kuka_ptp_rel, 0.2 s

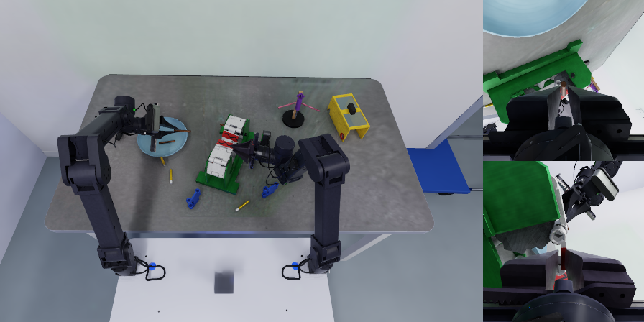R joints 17 124 47 72 -56 97, 383 -29 124, 28 96 1, 22 -8 97, 6. L joints 3 115 85 -37 58 103, 448 184 135, 24 -83 -51, 85 -7 52, 7. Camera -166 -34 928, 52 -2 -85, -1 -100 2

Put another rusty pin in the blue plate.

R: GRIP(0.0)
L: PTP_REL {A1 1.81, A2 4.31, A3 7.56, A4 -8.01, A5 -2.74, A6 -1.99}
L: GRIP(0.0)
